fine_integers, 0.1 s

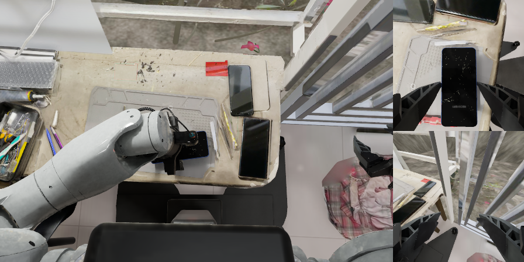R 250 -411 145, 74 31 -60, 39 -92 1, 79. L 225 47 41, 4 -23 -97, -99 -15 -1, 71. Camera 106 -4 925, 18 1 -98, 3 -100 0
24976,-41113,14454,-26088,-5351,-13092,7880,22524,4696,4148,22573,-19413,2775,7068

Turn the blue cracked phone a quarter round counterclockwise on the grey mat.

24976,-41113,14454,-26088,-5351,-13092,7880,22271,4569,4120,24183,-17579,2914,6014
